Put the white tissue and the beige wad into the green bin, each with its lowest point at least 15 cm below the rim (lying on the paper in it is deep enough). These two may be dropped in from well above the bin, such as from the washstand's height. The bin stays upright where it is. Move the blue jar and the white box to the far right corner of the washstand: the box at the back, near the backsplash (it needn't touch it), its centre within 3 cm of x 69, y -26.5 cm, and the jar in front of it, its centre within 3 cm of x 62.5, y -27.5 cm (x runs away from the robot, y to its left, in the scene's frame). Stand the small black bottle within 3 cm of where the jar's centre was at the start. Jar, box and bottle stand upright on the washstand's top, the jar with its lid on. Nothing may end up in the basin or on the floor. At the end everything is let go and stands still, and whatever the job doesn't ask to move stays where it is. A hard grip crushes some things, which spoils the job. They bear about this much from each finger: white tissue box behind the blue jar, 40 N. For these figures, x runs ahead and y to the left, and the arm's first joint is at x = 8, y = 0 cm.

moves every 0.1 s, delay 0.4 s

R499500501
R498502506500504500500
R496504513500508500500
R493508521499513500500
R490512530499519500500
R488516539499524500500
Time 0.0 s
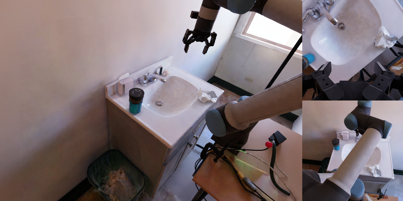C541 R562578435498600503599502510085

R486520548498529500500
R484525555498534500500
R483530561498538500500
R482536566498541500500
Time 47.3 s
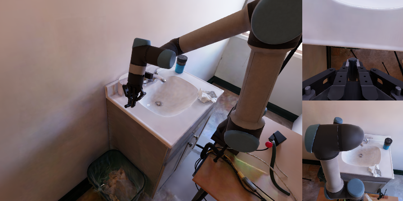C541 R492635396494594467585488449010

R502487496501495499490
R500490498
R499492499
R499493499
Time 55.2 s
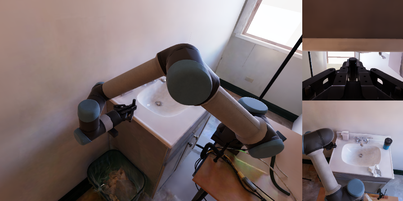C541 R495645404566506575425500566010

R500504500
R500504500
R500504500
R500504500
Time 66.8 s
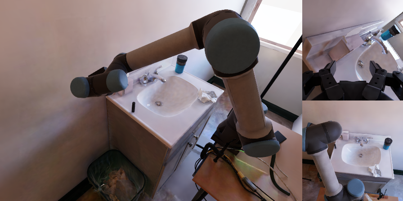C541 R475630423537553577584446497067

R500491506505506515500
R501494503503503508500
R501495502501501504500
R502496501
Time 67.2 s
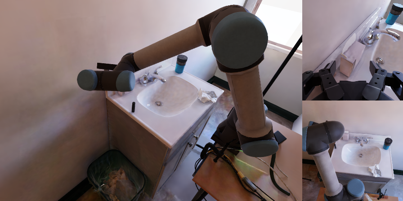C541 R473626428527556579596490475067

R502496501
R502497500
R501498500
hold
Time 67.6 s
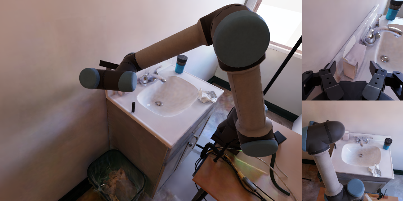C541 R473625429524556579596499471067

hold
hold
hold
hold
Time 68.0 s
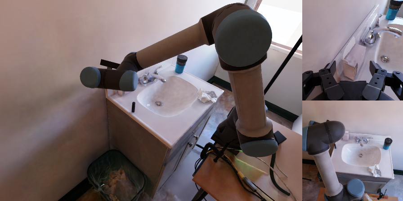C541 R473624429524556579596500471067

R500505504
R501509508
R501510509
R503513512
R504516514
R503516513
R504518515
R505519516
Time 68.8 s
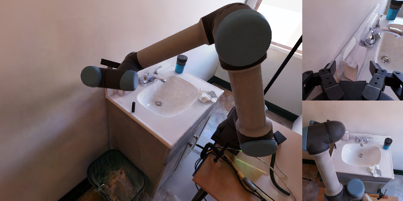C541 R474624431523556579596501471067

R506520518
R506519516
R505518515
R505516513
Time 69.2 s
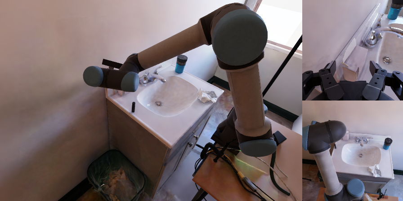C541 R474626434523556579596501471067

R504515510
R503513508
R502512505
R502510504
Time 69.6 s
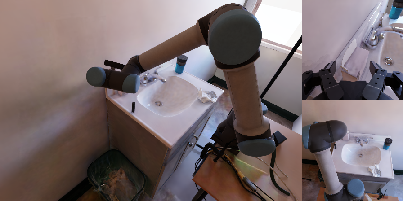C541 R475629438523556579596501471067

R505510501
R509509499
R513510498
R516509497
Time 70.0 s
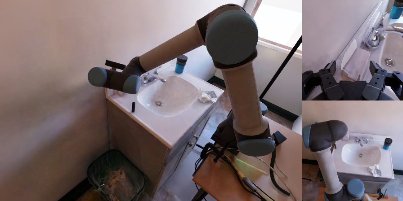C541 R476630440523556579596501471067

R518506496
R519504496
R515509496495502502500
R510514496490505504500
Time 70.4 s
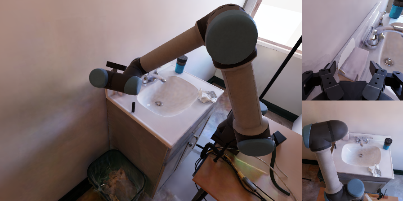C541 R478632440524556579596500471067

R506513497490505504500
R502516496486507505500
R500518496484508506500
R499514497487507505500
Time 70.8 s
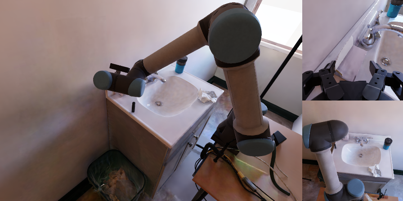C541 R482634439524557578596500471067

R499513497489506504500
R498511498492504503500
R498509499495503502500
R498507499497502502500
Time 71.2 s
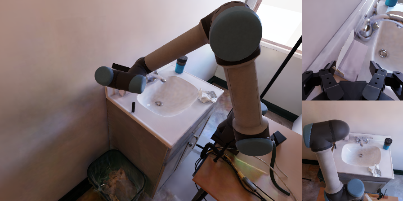C541 R483638438526566570594500466067

R498505500
R499505500
R499504500500501501460
R499504500500500500460
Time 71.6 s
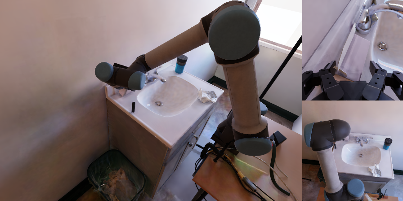C541 R483641437526572564593499462067

R499503500500500500460
R500503500
R500504500500500500460
R500504500500500500462
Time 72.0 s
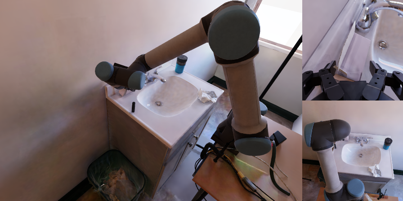C541 R482641437526573563592500462067

R500504500500500499469
R500504500500500499469
R501504500500500499469
R501504500
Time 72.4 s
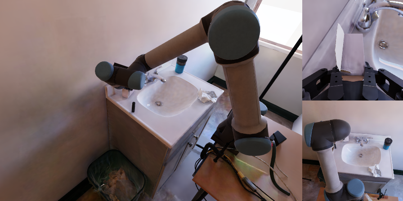C541 R482641437526573563592501462032

R501503500
R501503499
R501504499
R501494499
R501484499
R514469502
R527454505
R541445508
R552440510
R559439511
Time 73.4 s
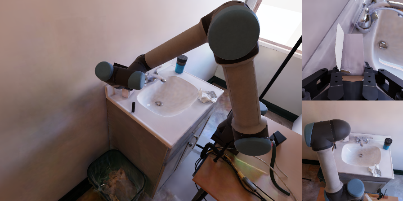C541 R483641437526573563592500462031

R563439511
R565440511
R566441512
R567441512
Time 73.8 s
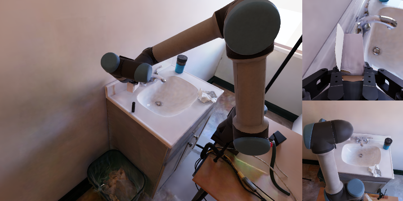C541 R491630439527573563592499462031

R568442512
R569442512
R569443511
R569444511
